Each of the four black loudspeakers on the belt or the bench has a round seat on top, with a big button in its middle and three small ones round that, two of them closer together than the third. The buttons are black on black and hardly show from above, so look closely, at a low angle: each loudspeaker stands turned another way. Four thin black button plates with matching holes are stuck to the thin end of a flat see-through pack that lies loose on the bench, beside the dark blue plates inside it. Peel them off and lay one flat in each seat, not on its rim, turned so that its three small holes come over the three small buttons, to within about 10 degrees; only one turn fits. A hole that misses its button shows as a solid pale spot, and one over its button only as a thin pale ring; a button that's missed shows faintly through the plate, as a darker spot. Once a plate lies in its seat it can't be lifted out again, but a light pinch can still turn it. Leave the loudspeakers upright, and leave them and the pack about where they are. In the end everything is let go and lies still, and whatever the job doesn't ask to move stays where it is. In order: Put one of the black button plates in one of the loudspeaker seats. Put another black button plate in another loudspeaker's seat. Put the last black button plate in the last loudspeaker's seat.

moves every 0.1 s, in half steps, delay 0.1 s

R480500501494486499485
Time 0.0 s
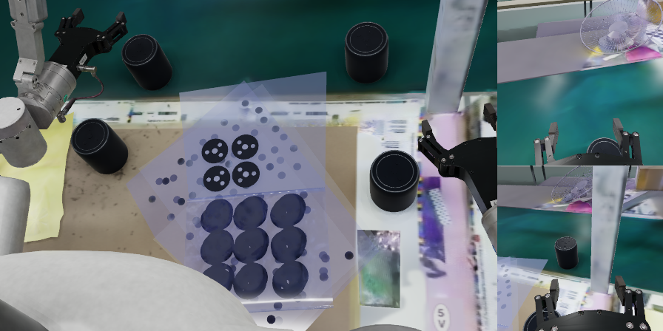C564 R528667333480524595598500520071e513646196 L401671396523527593597501476071e373665257

R460500503490474497485
R438502506485456492490
R420510506481444490500
R410518510480436484500
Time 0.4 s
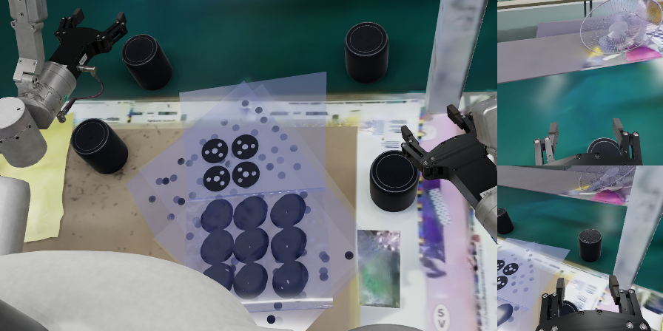C564 R515669333455536582588501548057e526644202 L401671396523527593597501476071e373665257

R405522510479430481500
R407526512481428476500
R411526514484428474500
R413526515490430473500
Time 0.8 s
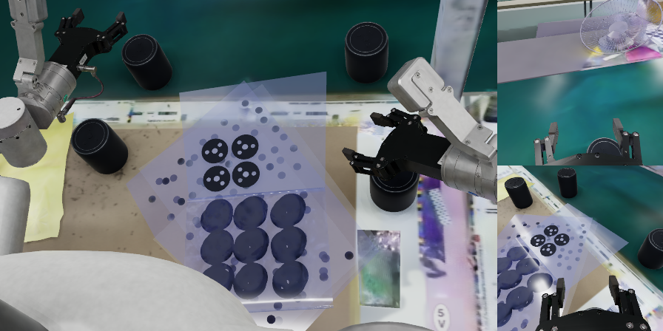C564 R494676333428554543552502585057e547641225 L401671396523527593597501476071e373665257

R416524519494430471500
R414522523498430472500
R413520527502430471500e482490674
R407520528507430473500e466480672
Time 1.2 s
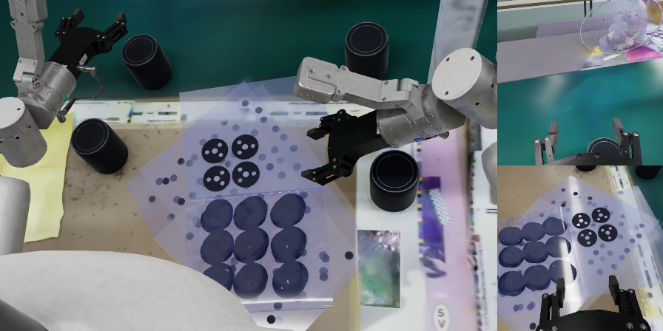C564 R476685333429571501504503600057e550638257 L401671396523527593597501476071e373665257

R411522528509430473500
R407524526513428474500
R408528524515428474500
R410530524519428475500
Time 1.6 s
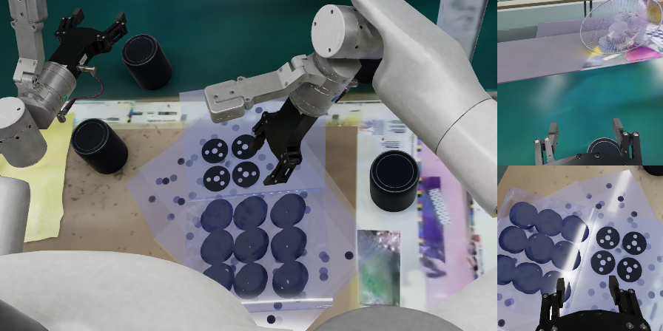C564 R458694335451583473454501589057e538630288 L401671396523527593597501476071e373665257

R410534522521428475500
R421532516519440479500
R433526513518448486500
R453522508513464490500
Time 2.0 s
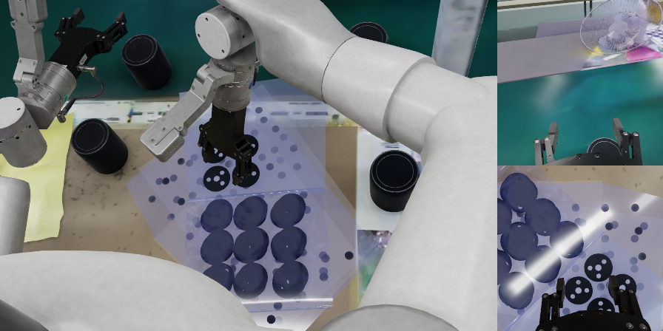C564 R443701338477592469420500560057e519621306 L401671396523527593597501476071e373665257

R464516505509474495500e445470525
R484508502504486498500e472474516
R499498508
hold
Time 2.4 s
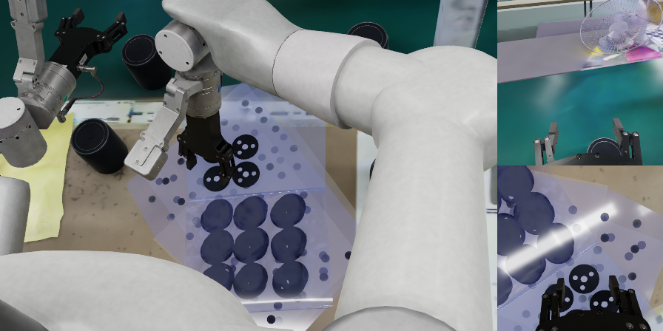C564 R438703338483594470414500550057e510618310 L401671396523527593597501476071e373665257

hold
hold
R502516498
R504532498
R503540496
